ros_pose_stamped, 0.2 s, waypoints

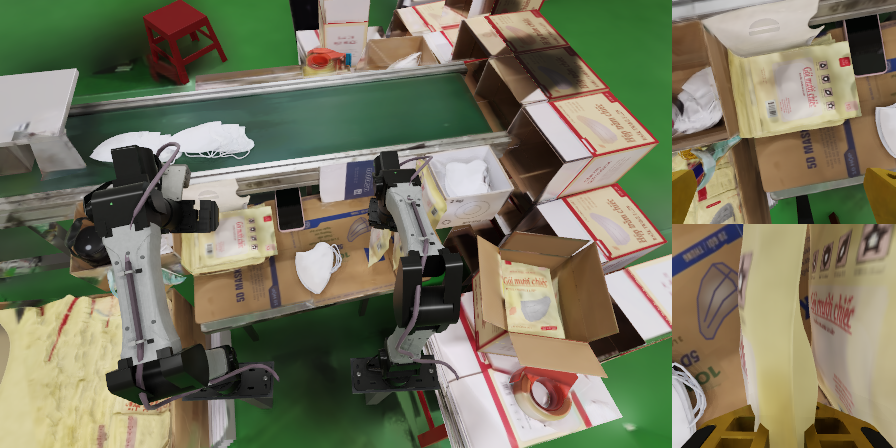R 340 -204 142, 18 -10 -98, -26 -96 5, 9. L 276 250 309, 47 2 -88, 0 -100 -2, 94. Camera -134 -38 957, 51 -3 -86, -4 -100 1
right_pose: {position: {x: 0.3404, y: -0.2041, z: 0.1422}, orientation: {x: 0.986, y: -0.130, z: 0.095, w: 0.038}}
right_gripper: {position: 0.0087}
left_pose: {position: {x: 0.2762, y: 0.2497, z: 0.3091}, orientation: {x: -0.970, y: 0.002, z: -0.243, w: 0.009}}
left_gripper: {position: 0.0940}

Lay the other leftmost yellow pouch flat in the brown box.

right_pose: {position: {x: 0.3537, y: -0.1898, z: 0.2188}, orientation: {x: 0.980, y: -0.127, z: 0.135, w: 0.071}}
right_gripper: {position: 0.0000}
left_pose: {position: {x: 0.2763, y: 0.2497, z: 0.3094}, orientation: {x: -0.970, y: 0.002, z: -0.244, w: 0.009}}
